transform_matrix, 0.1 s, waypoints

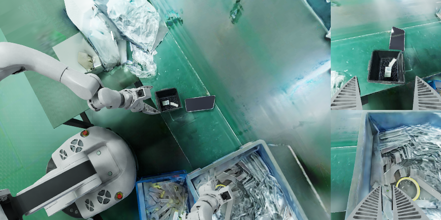R 688 -388 146, 44 -4 -90, -8 -100 0, 23. L 641 103 135, 54 -14 -83, -26 -96 0, 119. Camera 570 -110 1247, 8 13 -99, 86 -51 1
right matrix: 0.895 -0.083 0.438 0.688 -0.074 -0.997 -0.038 -0.388 0.440 0.002 -0.898 0.146; gripper: 0.023
left matrix: 0.798 -0.262 0.543 0.641 -0.219 -0.965 -0.144 0.103 0.561 -0.005 -0.827 0.135; gripper: 0.119

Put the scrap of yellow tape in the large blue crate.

right matrix: 0.889 -0.096 0.447 0.666 -0.084 -0.995 -0.047 -0.382 0.450 0.005 -0.893 0.189; gripper: 0.063
left matrix: 0.797 -0.273 0.539 0.641 -0.230 -0.962 -0.148 0.104 0.559 -0.006 -0.829 0.136; gripper: 0.120
